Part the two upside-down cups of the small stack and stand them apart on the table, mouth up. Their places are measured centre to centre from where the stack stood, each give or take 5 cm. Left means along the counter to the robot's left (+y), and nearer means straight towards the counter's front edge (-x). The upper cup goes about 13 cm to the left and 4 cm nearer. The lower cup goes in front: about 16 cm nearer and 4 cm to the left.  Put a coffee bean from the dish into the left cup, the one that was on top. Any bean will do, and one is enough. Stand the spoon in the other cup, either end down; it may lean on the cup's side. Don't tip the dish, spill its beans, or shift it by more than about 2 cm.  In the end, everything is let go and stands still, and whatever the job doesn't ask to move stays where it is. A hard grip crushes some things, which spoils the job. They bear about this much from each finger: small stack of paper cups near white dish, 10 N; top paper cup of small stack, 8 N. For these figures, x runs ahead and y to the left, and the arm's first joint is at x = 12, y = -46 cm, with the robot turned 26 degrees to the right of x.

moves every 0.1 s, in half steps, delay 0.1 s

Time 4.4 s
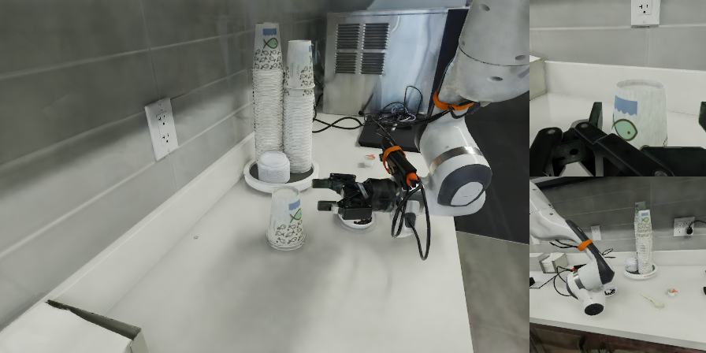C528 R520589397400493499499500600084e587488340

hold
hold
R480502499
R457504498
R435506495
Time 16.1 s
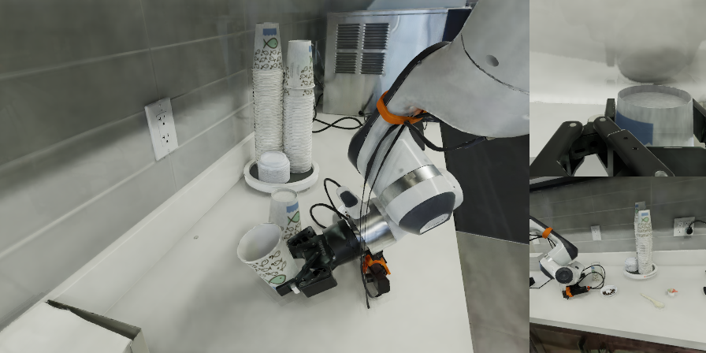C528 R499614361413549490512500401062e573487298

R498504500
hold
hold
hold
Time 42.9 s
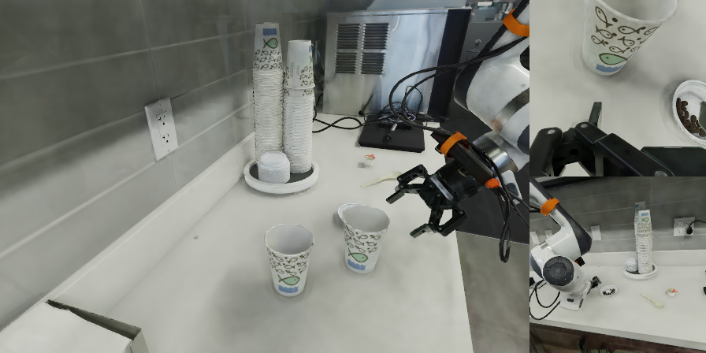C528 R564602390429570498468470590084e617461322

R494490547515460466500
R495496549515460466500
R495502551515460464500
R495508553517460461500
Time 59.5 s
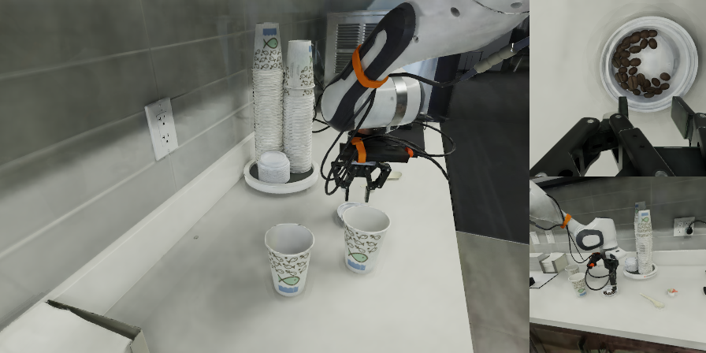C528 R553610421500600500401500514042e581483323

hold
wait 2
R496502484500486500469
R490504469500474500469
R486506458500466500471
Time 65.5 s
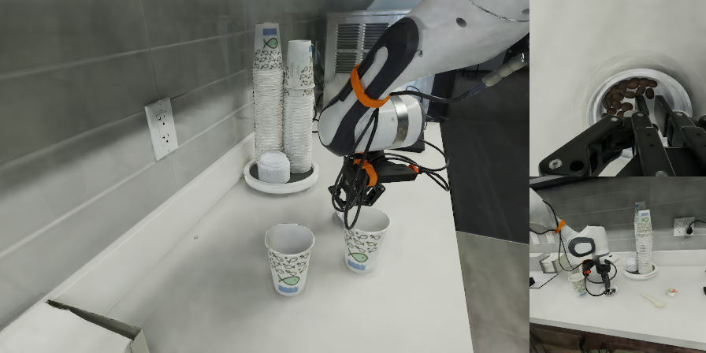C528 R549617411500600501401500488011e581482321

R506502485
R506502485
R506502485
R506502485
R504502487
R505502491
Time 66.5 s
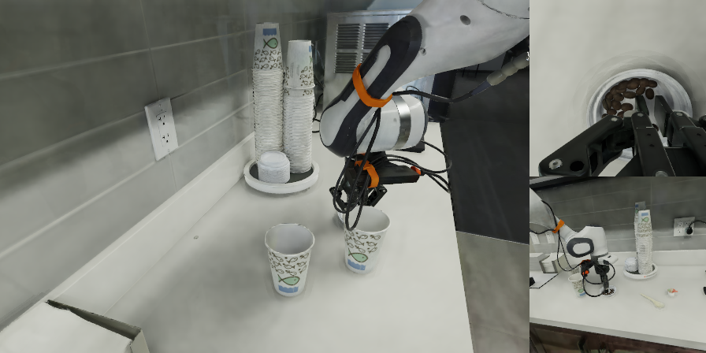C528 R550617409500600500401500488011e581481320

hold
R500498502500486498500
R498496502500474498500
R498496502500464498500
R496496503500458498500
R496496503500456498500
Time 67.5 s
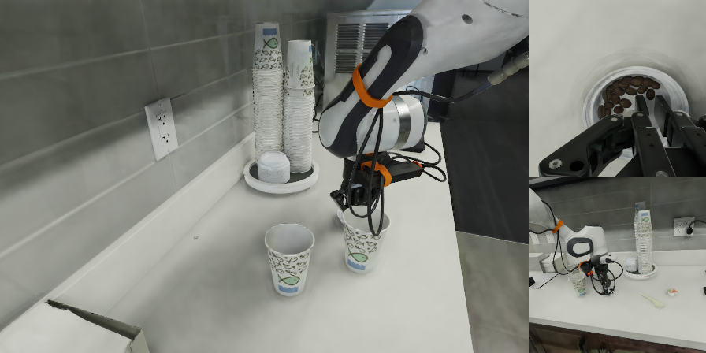C528 R549617408500600500410500457011e582481320

R495496505500454500500
R497496506500466500500
R497496506500476500500
R499496506500486500500
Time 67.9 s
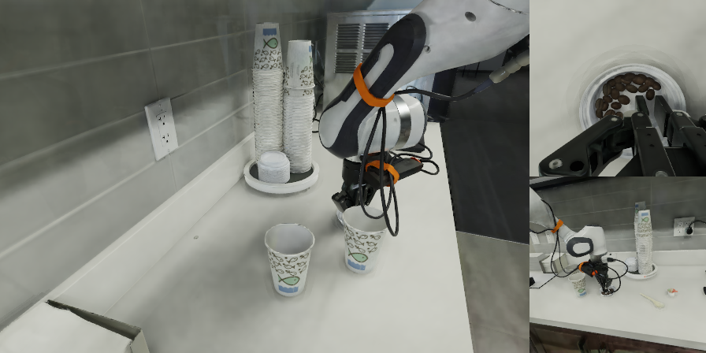C528 R548617408500600500417500444011e583480321

R501496504500490500500
R504496501502492500500
R504496501502492500500
R506496499500492500500
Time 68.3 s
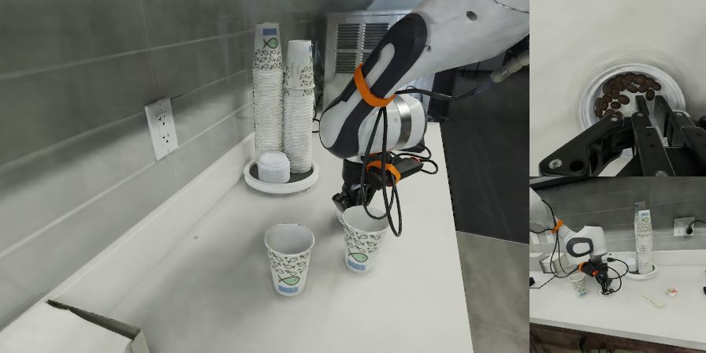C528 R548617407500600500418500442011e583480321

R508496499500492500500
R506496501500494500500
R505496503502494500500
R503496504502494498500
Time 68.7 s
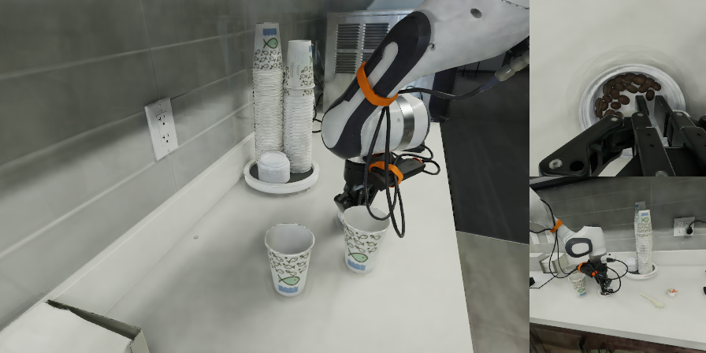C528 R549617406500600500418499442011e584479321

R503496506502494498500
R501500506502494498500
R501502506
R501502506
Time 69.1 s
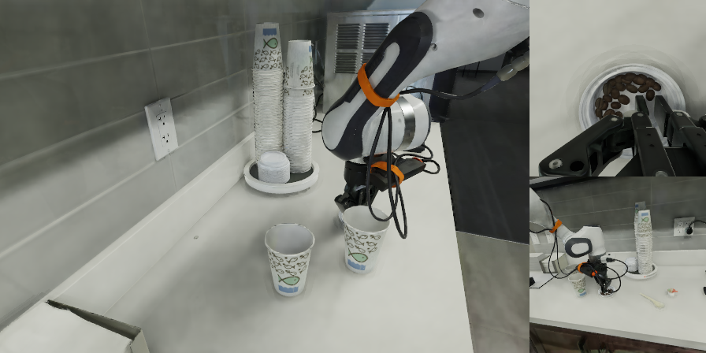C528 R549617406501600500419500441011e584479321

R501502506
R501502506
R501502506
R501502506
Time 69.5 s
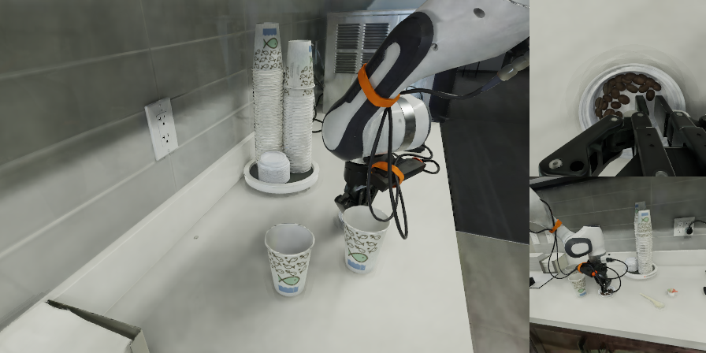C528 R549617406500600500420500441011e584479321

R501502506
R501502506
R501502506
R501502506
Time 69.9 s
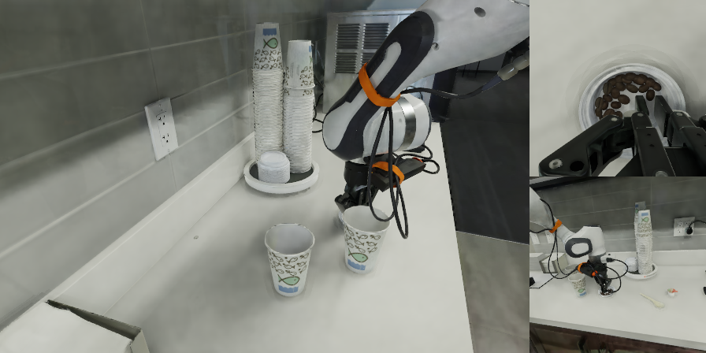C528 R549617406500600500420500440011e584479321

R501502506
R501496506
R501488506
R501484506
R501480506
R500480502500494502500
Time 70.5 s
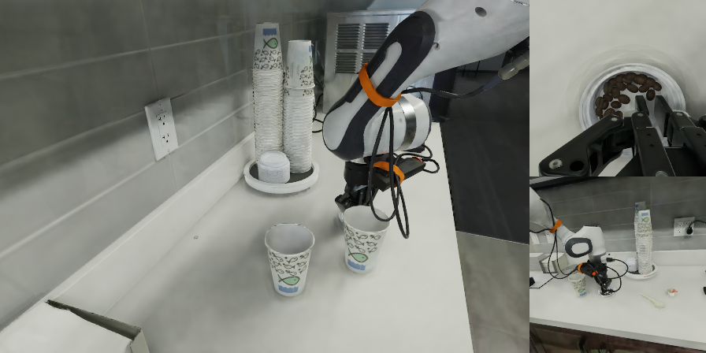C528 R549617406501600500420501439011e585479321

R500480498500490502500
R501482494500484502500
R501484492500482502500
R499486494500486502500
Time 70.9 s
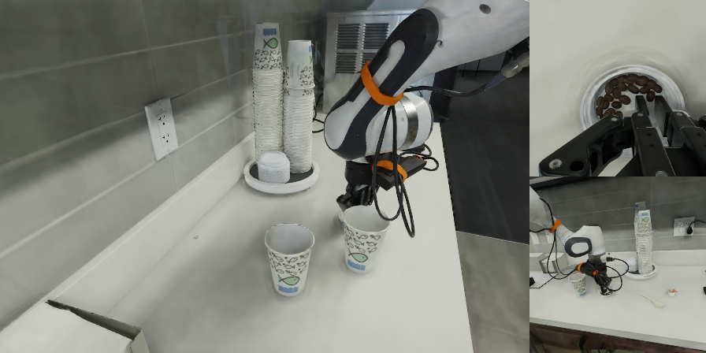C528 R550617406501600500424501435011e585478321

R495488497500492502500
R494488501
R494488503
R494488503
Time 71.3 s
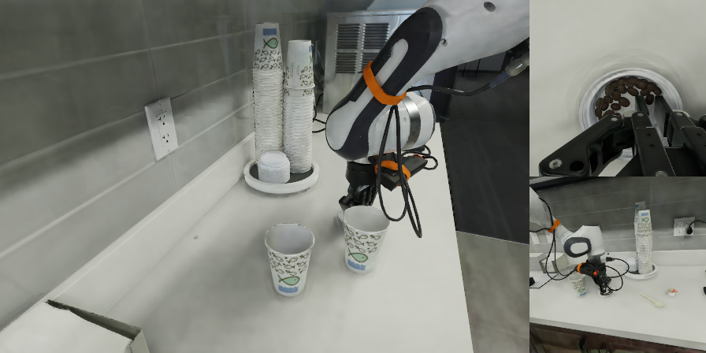C528 R550617405501600500426501432011e586477321

R494488503
R496488503
R496490503
R500494502
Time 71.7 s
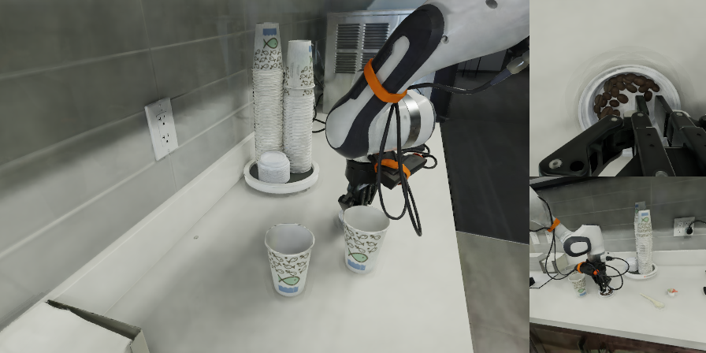C528 R549615405500600500427500432011e586477321

hold
hold
R504500501
hold
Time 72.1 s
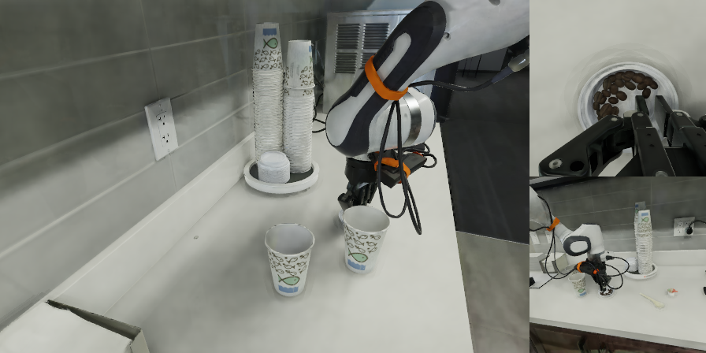C528 R549615405500600500427500432011e587477321

hold
hold
hold
hold
R502502498
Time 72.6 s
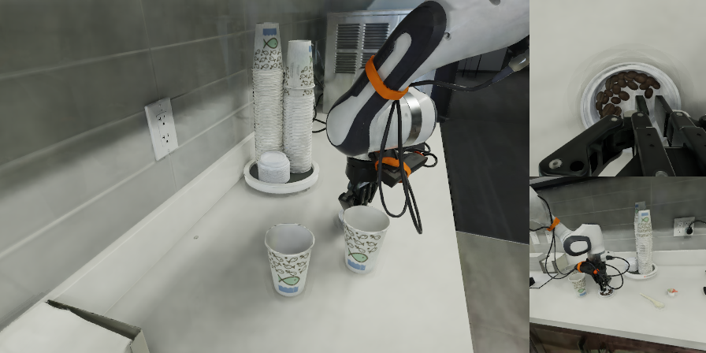C528 R550615406500600500427500432011e587476321

R506502497
R506502497
R504502499
hold
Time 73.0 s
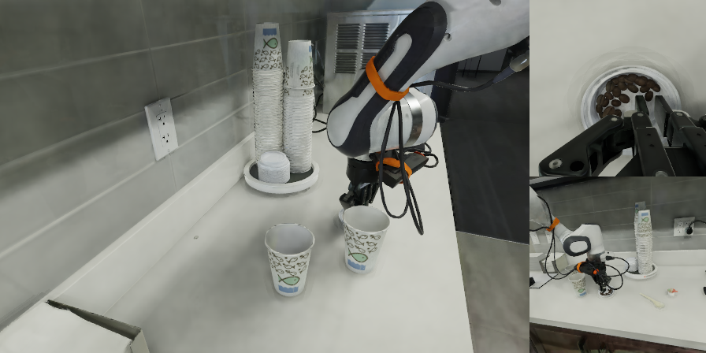C528 R550615405501600500427500432011e587477320

R498502500
hold
R498504500
R498504500
R498504500
R498506500
R498506500
R498506502
R498508502
R498508502
R496508503
R496508503
R496508503
R496506503
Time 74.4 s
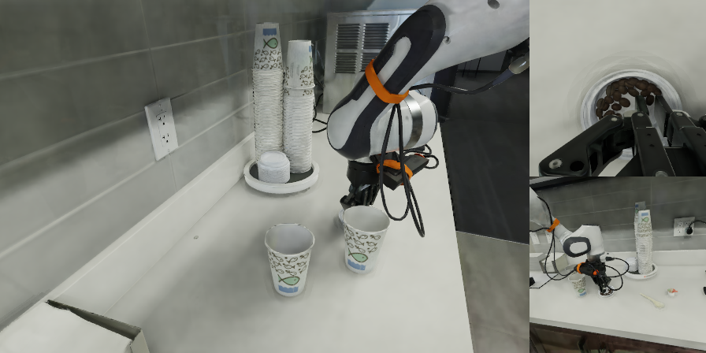C528 R551616405501600500427501432011e586477320

R499506504
R498506502
R498508502
R498506502
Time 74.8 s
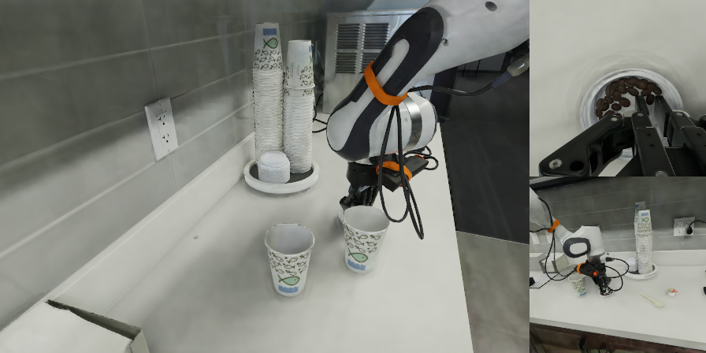C528 R551617405501600500427501432011e586477320

R498504502
R499502504
R499502504
R499502504
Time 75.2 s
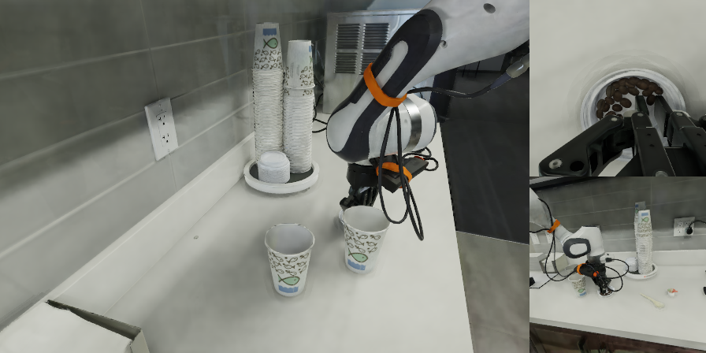C528 R551617405501600500427501432011e586477321

R499502504
hold
hold
hold
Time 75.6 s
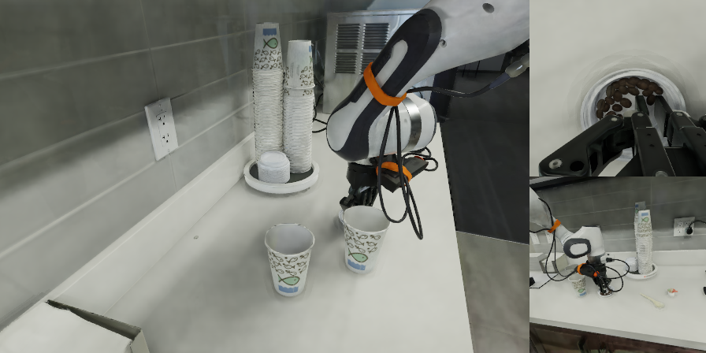C528 R550617405500600500427500432011e586478321

hold
hold
R498502500500500500489
R498502500500500500489
R500502500500500500490
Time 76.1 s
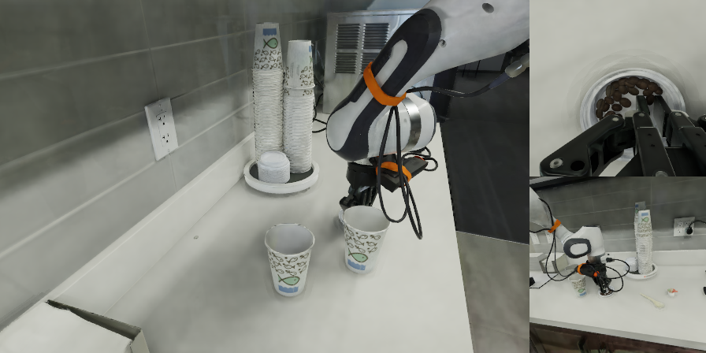C528 R550617405500600500427500432006e586478321

R502502500500500500494
R502502500500500500494
R502502498500500500494
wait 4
R502484498
R502466498
R502424498
R502382498
R501390492
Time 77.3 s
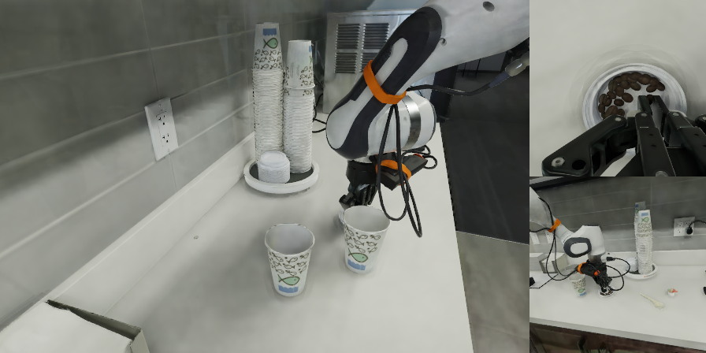C528 R550613407500600502428502431006e587476320

R500414482
R507448477494504499494
R513472478494504497494
R515480478495504495494
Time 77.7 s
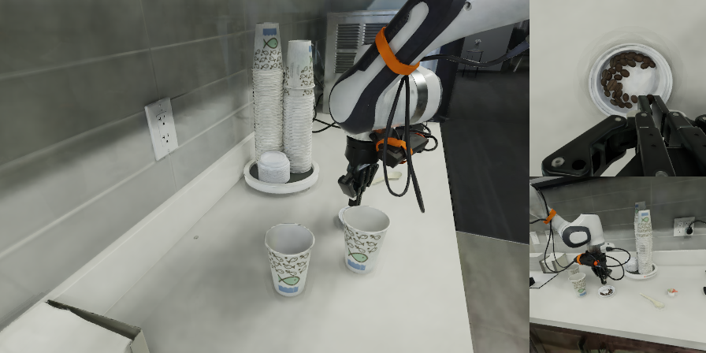C528 R549605408498600502428500431006e591472318

R513482480495504497494
R510482483
R506484485
R505488491
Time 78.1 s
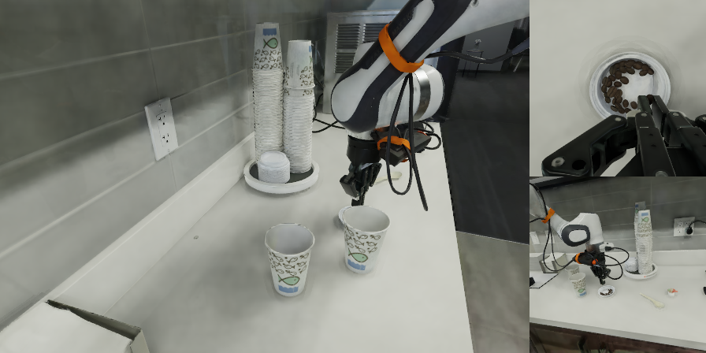C528 R550603406500600500427501432006e592471317

R501494496
hold
hold
R498504502
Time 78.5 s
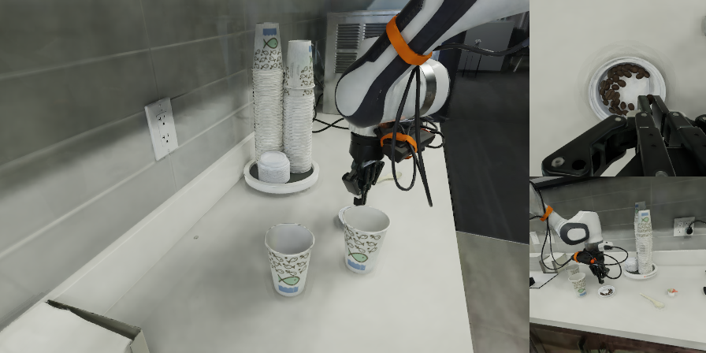C528 R550602405500600500426499432006e594470317

R498504502
R498502502
R499502504
R499502504
R499502504
R499502504
R499502504
R499502504
R499502504
R499502504
R499502504
R499502504
R499500504
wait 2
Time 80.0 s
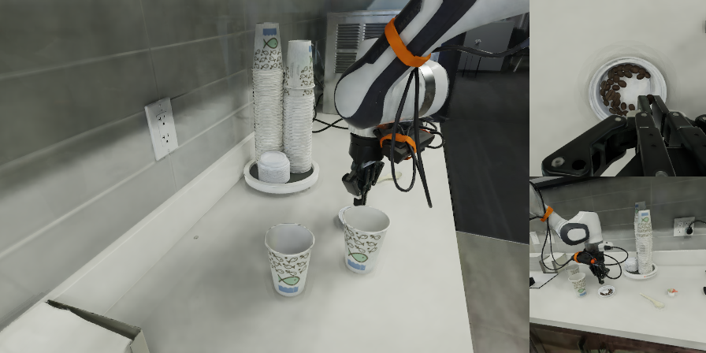C528 R550602405500600500426500432006e593470317

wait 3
R486468486
R472434472
R448410445
R430396421
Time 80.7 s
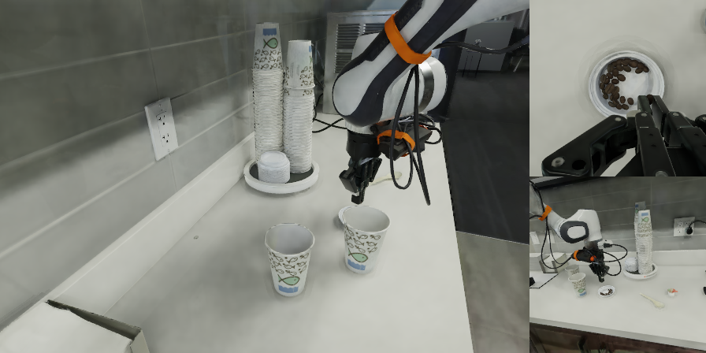C528 R547597404502600502427503432006e595469315

R429410411
R435428412494500503494
R449446420
R451458424
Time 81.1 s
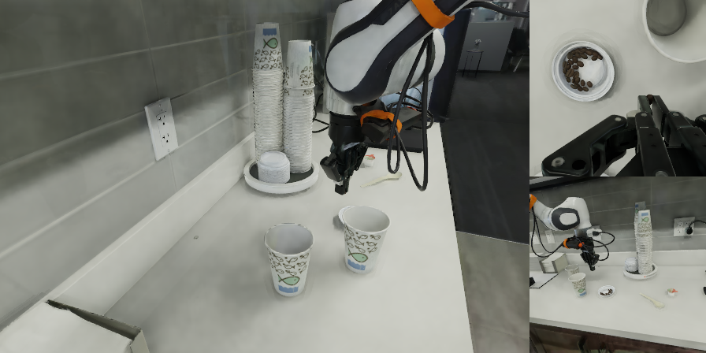C528 R535586393500600502427502431006e600464310

R449466424
R449470426
R445476425
R443480423
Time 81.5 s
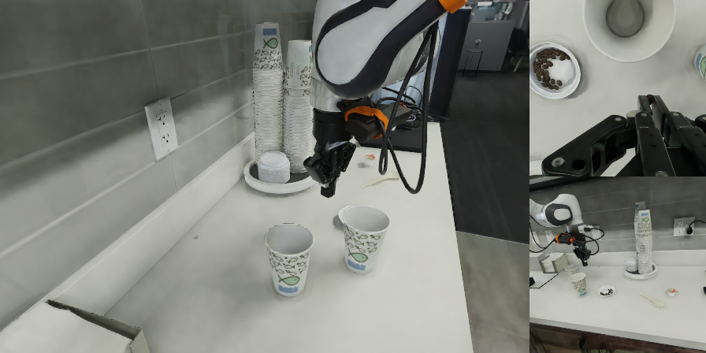C528 R525582383500600502427501432006e602463307

R443482423
R441492423
R439500426
R442506429
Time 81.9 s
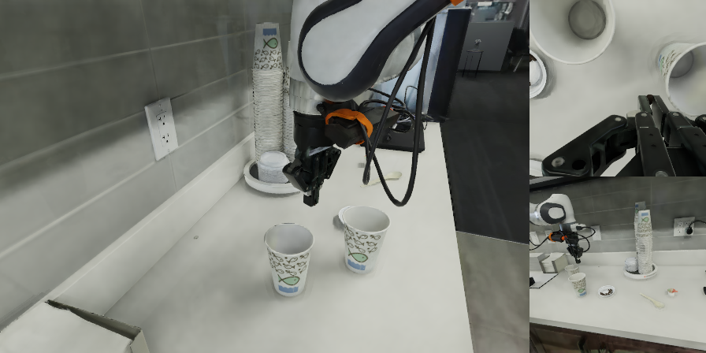C528 R516580373499600501427500431006e600464304

R443528435
R447544439
R459542455
R474550475
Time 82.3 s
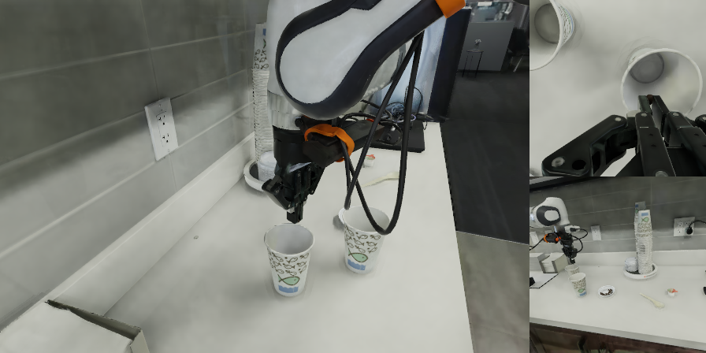C528 R509584364501600501428501431006e596466301

R483552490
R488540498
R490540499
R490536499
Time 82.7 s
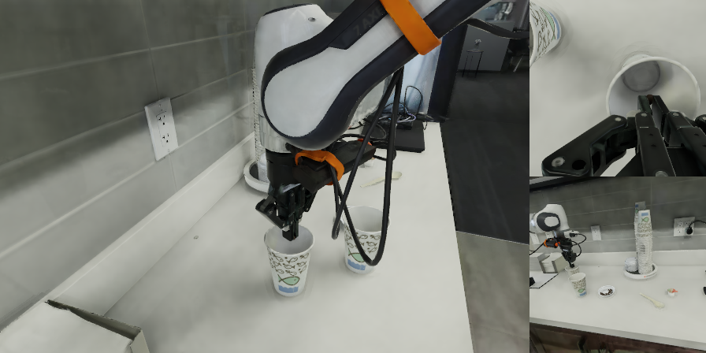C528 R508591362502600501427503432006e592469299

R490534497497500505494
R492532497497498505494
R492522497497498505494
R492520499497498506494
